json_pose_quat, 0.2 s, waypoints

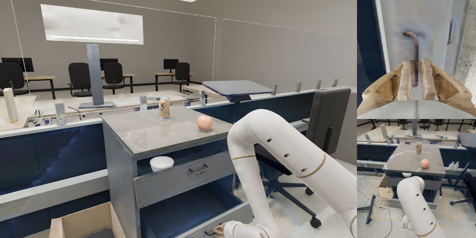R 509 37 -402, 79 -10 -60, -60 8 -80, 7. Camera 51 634 350, 75 -60 -28, -62 -78 1
{"arm": {"position": [0.509, 0.037, -0.402], "rotation": [0.294, -0.592, 0.672, -0.333], "gripper": 0.007}}

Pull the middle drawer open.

{"arm": {"position": [0.484, 0.040, -0.402], "rotation": [0.290, -0.595, 0.674, -0.328], "gripper": 0.000}}
